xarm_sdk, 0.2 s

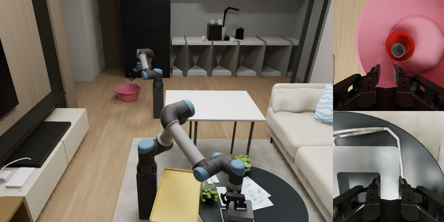R 513 -1292 -492, -1 0 -100, -99 16 1, 28. L -468 1482 -734, -49 -17 -86, 82 25 -52, 26. Camera 172 -2320 619, -2 89 -45, 100 2 0
right.set_servo_cartesian([513.1, -1292.2, -491.8, 179.6, 0.2, -99.1])
right.set_gripper_position(280)
left.set_servo_cartesian([-467.6, 1481.6, -734.0, -148.9, 1.2, 107.7])
left.set_gripper_position(258)

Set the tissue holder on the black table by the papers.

right.set_servo_cartesian([513.4, -1293.2, -489.8, 179.8, 0.0, -99.0])
right.set_gripper_position(2)
left.set_servo_cartesian([-467.6, 1481.7, -734.0, -148.9, 1.2, 107.8])
left.set_gripper_position(259)
